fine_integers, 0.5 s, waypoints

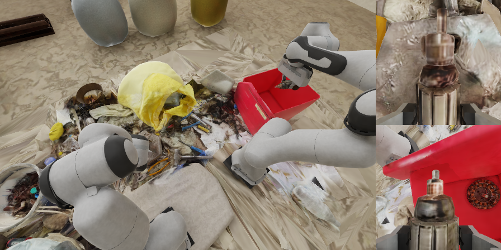R 155 -669 407, -25 17 -95, 84 -45 -30, 46. L 456 167 105, 10 -28 -95, 92 40 -2, 40. Camera 35 117 1051, 35 -27 -90, -61 -79 0
15527,-66873,40716,-24512,-14635,1828,4616,45585,16680,10539,15821,24196,-2690,4029

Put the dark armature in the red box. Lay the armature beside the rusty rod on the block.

14271,-74738,42716,-24830,-14079,2714,49,45865,16717,9939,15773,24117,-2459,0
